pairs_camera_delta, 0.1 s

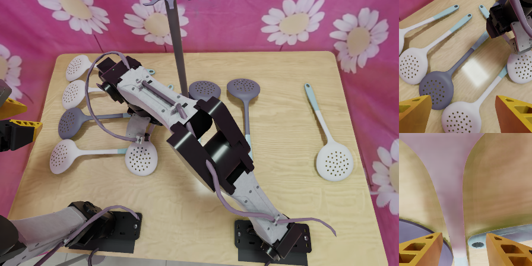R -146 -49 640, 5 25 97, -96 -26 12, 41. L -375 -34 438, 45 -22 86, 76 61 -24, 60. Camera 614, -3 -34 -94

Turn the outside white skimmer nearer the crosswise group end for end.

R: position x=+5 y=+6 z=+4 rotation rx=-1.3 ry=+0.7 rz=-0.2 grip=+1 | L: position x=+0 y=+0 z=+0 grip=-1
